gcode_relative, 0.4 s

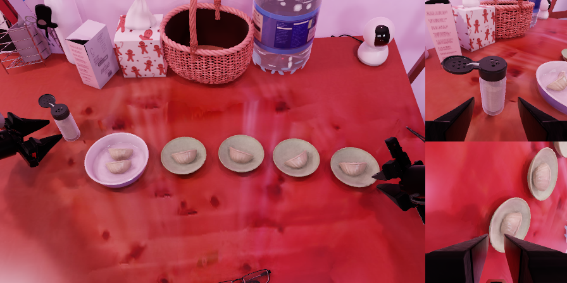R 420 -298 52, 48 38 -79, 63 47 61, 20. L 520 398 56, 68 -65 -35, -69 -73 1, 57. Camera 8 -18 708, 60 6 -79, 6 -100 -3

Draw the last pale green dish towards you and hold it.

T1 G91 G1 X1.0 Y-11.3 Z-3.5 A0.0 B-0.3 C0.0 S21.3
T2 G91 G1 X0.0 Y0.0 Z0.0 A0.0 B0.0 C0.0 S58.1
